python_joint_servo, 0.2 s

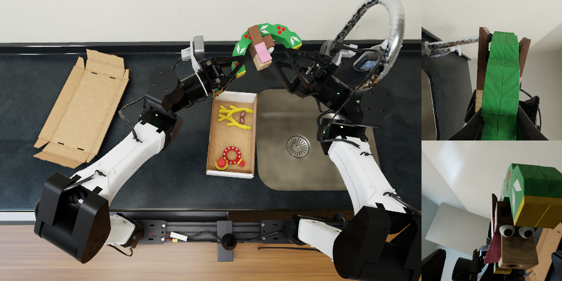R joints -9 85 49 59 -64 92, 390 -162 346, 55 82 17, 35 -5 -93, 86. L joints -27 96 62 42 36 -81, 396 -63 326, 45 -89 11, -26 -1 97, 23. Camera 90 1 780, 26 1 -96, 0 -100 -1
right.servo_j([-0.162, 1.482, 0.858, 1.029, -1.113, 1.609])
right.gripper.move(0.086)
left.servo_j([-0.471, 1.679, 1.085, 0.735, 0.622, -1.407])
left.gripper.move(0.023)

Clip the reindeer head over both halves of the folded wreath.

right.servo_j([-0.181, 1.464, 0.811, 1.018, -1.141, 1.626])
left.servo_j([-0.471, 1.679, 1.085, 0.735, 0.622, -1.406])
left.gripper.move(0.012)
